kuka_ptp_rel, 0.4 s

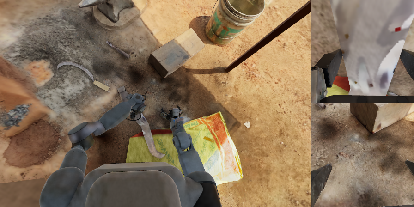R joints -92 67 22 115 21 -26 9, 415 -219 244, 81 10 -58, 12 -99 0, 101. L joints 28 -81 36 -61 -131 4 -75, 381 -7 62, -12 -3 -99, 62 -78 -5, 75. Camera 152 -6 1320, 25 -11 -96, -2 -99 10

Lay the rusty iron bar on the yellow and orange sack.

L: PTP_REL {A1 0.08, A2 0.00, A3 0.07, A4 -0.05, A5 0.04, A6 -0.11, A7 0.01}
L: GRIP(41.2)
